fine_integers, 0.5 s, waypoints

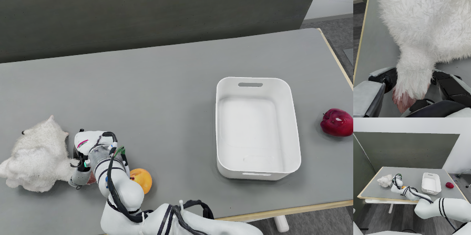R 474 370 44, -3 56 -83, 93 -28 -22, 40, tips 21 39 153, 20 105 164, 0 67 89, -19 65 80, -38 66 76. Camera 136 247 765, 44 -22 -87, -45 -89 0
47418,37006,4391,-21402,-14859,-4201,3988,2127,3909,15297,2026,10542,16357,-12,6724,8947,-1893,6500,8001,-3819,6584,7562

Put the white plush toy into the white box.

43905,36958,4935,-20204,-16411,-3838,0,2133,3885,15300,2040,10613,16366,-12,6724,8947,-1893,6500,8001,-3819,6584,7561
